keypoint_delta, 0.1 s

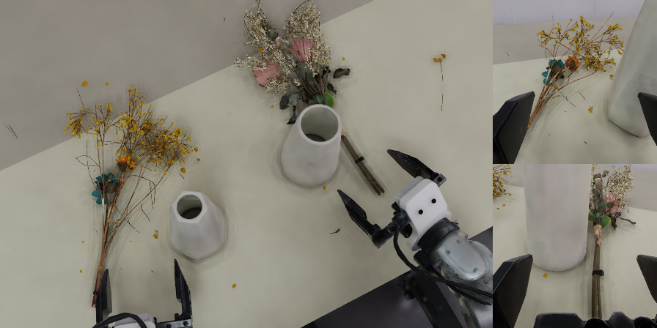R 163 776 234, -60 27 75, 76 -10 64, 82. L -128 765 106, -14 10 98, 99 -2 14, 82. Camera 841, 0 95 31, 100 0 0

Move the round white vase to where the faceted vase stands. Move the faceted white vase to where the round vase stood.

R505487513486490478474499492 L525475501518511493516509507
